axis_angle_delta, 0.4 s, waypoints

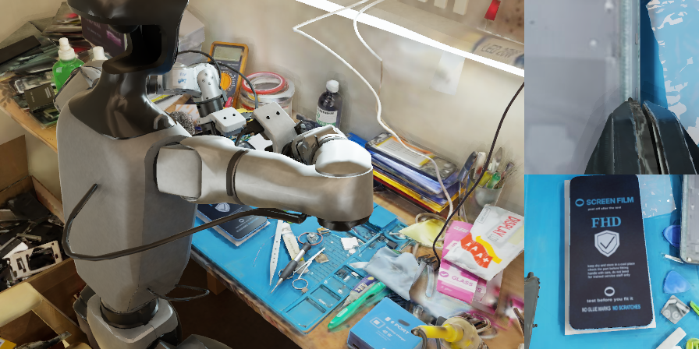R 186 -57 145, 4 76 -65, 100 -7 -2, 79. L 264 115 18, -9 -49 -87, -98 19 0, 1. Camera -356 -607 752, 55 55 -63, 71 -70 0

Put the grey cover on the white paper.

right position: 0.0 0.0 0.0; rotation: -0.18 -0.95 0.26 0.1; gripper: 8.0
left position: 0.0 -0.1 2.4; rotation: -0.42 0.55 -0.72 0.2; gripper: 0.0
